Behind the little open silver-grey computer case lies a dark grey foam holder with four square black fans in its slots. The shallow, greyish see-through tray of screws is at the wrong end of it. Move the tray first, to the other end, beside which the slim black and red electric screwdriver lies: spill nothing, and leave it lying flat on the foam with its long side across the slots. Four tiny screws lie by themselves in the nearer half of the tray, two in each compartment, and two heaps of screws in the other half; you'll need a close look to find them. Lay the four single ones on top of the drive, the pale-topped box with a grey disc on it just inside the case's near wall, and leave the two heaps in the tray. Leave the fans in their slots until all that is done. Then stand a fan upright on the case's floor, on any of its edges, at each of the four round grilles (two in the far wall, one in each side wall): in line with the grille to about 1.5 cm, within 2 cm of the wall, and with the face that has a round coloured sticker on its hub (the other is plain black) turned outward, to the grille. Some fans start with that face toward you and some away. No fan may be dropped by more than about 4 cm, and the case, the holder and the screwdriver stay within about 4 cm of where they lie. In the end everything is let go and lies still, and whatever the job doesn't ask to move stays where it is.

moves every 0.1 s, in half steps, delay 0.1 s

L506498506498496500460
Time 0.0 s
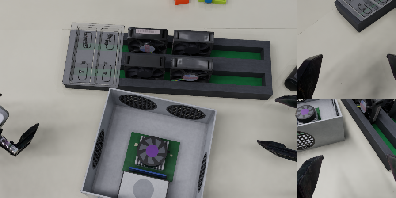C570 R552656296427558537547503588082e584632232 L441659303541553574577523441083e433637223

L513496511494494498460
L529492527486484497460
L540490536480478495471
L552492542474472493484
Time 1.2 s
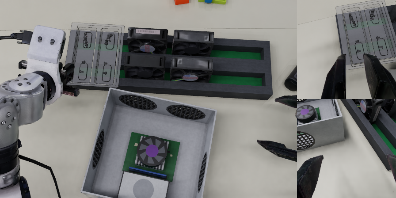C570 R552656296427558537547503588082e584632232 L462655325514572568597502477021e446636259

L540516536514484497500
L525508529512486499500e510508500
L519506523512490501500e500504496
L523508519512494497500
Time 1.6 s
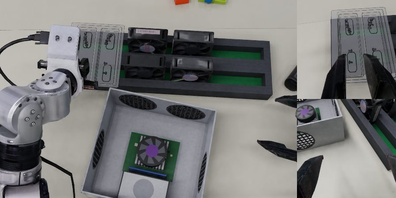C570 R552656296427558537547503588082e584632232 L466659330508568573599502488021e451640260

L529508517514496497500
L521504517512496499500
L517500515512496501500
L519498515512498499500
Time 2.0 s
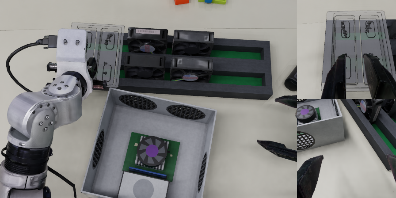C570 R552656296427558537547503588082e584632232 L470662332507564577600500491021e451642258

L519502513510498500500
L519500513510498500500
L516498509508500500500
L510496508
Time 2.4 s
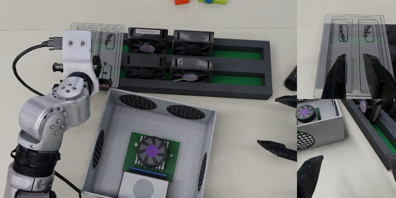C570 R552656296427558537547503588082e584632232 L471663333504560580600500495021e453643257

L510492506
L510494504
L510492504
L510492504
L508494504
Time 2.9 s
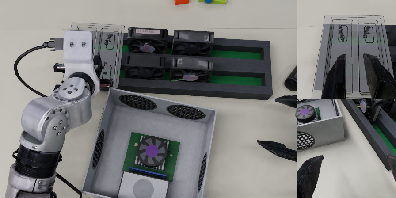C570 R552656296427558537547503588082e584632232 L471663334504559580600500495021e453643257

L506494504
L504494502
L502496502
hold
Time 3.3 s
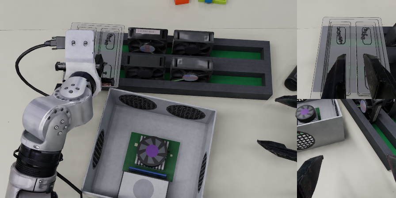C570 R552656296427558537547503588082e584632232 L472662334505559581600500494021e453643257

hold
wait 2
L500512508484500503500
L501522516468500504500
L498526510470500501500
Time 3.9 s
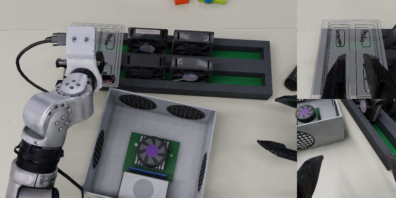C570 R552656296427558537547503588082e584632232 L472662336505561579600501494021e454641260

L496536502466500502500
L498530504468500502500
L500526508470502501500
L498528500476500501500
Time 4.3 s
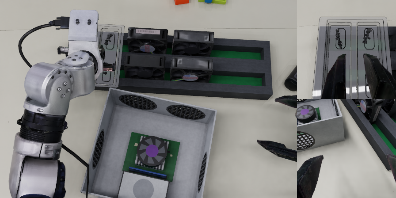C570 R552656296427558537547503588082e584632232 L473665339504574567600501493021e457635267

L496526496486500501500
L496522498
L498518502
L498518504
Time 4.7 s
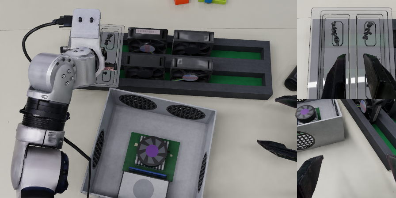C570 R552656296427558537547503588082e584632232 L473669339505579561600500493021e459631270

L498514502
L498508500
hold
hold
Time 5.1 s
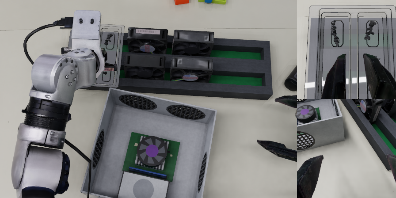C570 R552656296427558537547503588082e584632232 L473670339504579561600500493021e459632270

hold
hold
L498502498500500500479
L498502500500500500479
L500500500500500500492
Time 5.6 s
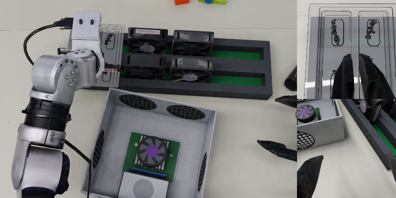C570 R552656296427558537547503588082e584632232 L473671339504579561600500493008e459632270

L500500500500500500493
L500500500500500500493
L500500500500500500493
L500494500
L500488500
L500472500
L500456502
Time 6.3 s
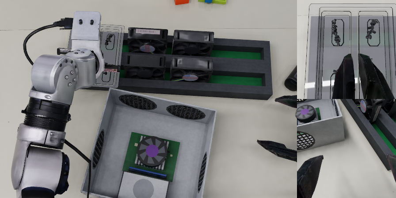C570 R552656296427558537547503588082e584632232 L472670339504579561600501493007e459631270

L504440502
L504434500
L504436500
L504444500
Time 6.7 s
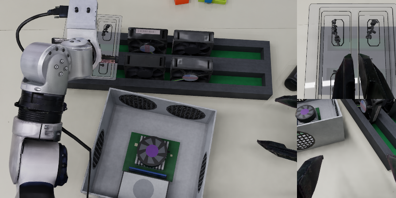C570 R552656296427558537547503588082e584632232 L472661340503579561600501493007e459628272

L504462498
L502476498
L502488498
L504490500
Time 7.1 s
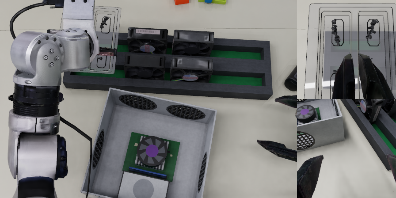C570 R552656296427558537547503588082e584632232 L472655339503579561600501493007e459625273

L502494500
L504494500e492494500
L504494500
L506494502
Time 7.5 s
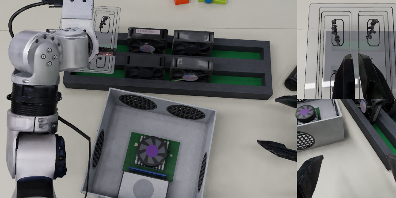C570 R552656296427558537547503588082e584632232 L472654339503579561600501493007e459625273

L506496502
hold
hold
hold
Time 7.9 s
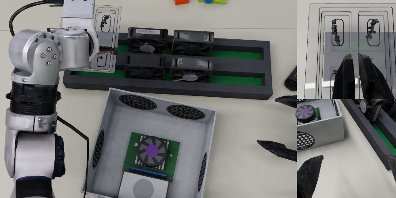C570 R552656296427558537547503588082e584632232 L472654339504579561600501493007e459624273

hold
hold
hold
R500498504500504500460 L504500500
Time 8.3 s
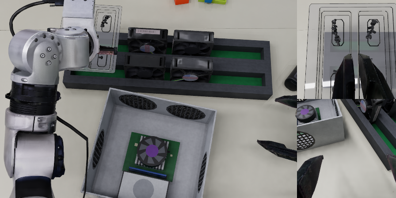C570 R552656296427558537547503588082e584632232 L472654339504579561600500493007e459624273

R502498508498508500460 L510500500
R505492518498518498460 L524500501
R505486528498526498473 L536498500
R506478538496536498485 L550498500
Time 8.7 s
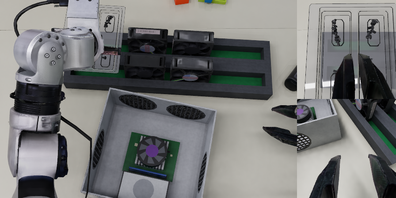C570 R553656298431560541553504585031e584632232 L475654339504579561600501493007e460624274

R508478542496540496500 L558500499
R508480540494542496500 L570500501
R510484538494542496500 L574500500e538494506
R507490526494530498500 L552500499e524494505
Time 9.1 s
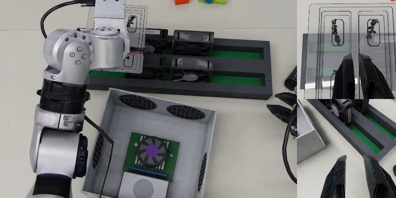C570 R554652305444563554572503569022e583633237 L487653339504579561600500492007e467625275

R509492526494530498500 L554502499
R510490532494534496500 L570502499
R505488526496528498500 L560502499
R509492524496528496500 L546504502
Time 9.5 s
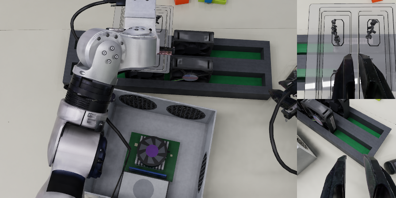C570 R555651311457565562584504554022e580634243 L499653339506579561600498492007e474623276

R509494524496528496500 L544504502
R507492526496528496500 L550504500
R513492527496530494500 L538510500
R513492527496530494500 L528512501
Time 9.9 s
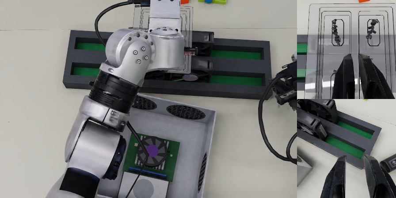C570 R556649315469567567592503539022e575635250 L508653339505579561600499493007e480621276

R503496522494524498500 L524512501
R495498512494514502500 L516508501
R497494512496512502500 L508508502
R499492514498514500500 L504508502
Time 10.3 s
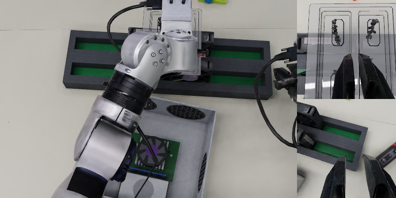C570 R559649319482570569597502524022e574633254 L511655339505580560600499493007e483619276

R497492516498514500500 L504508502
R495494514498512500500 L504508502
R495492514498510500500 L504504500
R495492512500510500500
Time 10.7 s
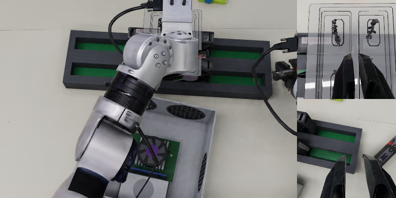C570 R559648321489571569599501515022e573632257 L512657339504579561600499494007e483619275

R494492508
R492494504 L504502498
R494492504 L504502498
R492492504
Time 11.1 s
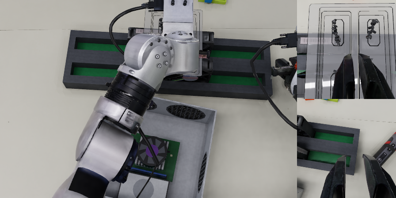C570 R560648322492572569599501510022e571632258 L512657339505579561600499493007e483619275

R492492504
R494494502
R494496502
R496498500
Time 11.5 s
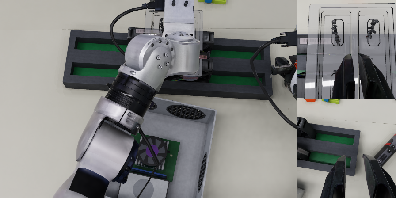C570 R559647323492571570599501511022e571632258 L512657339504579561600500493007e484619275

hold
hold
hold
L500500500500500500514
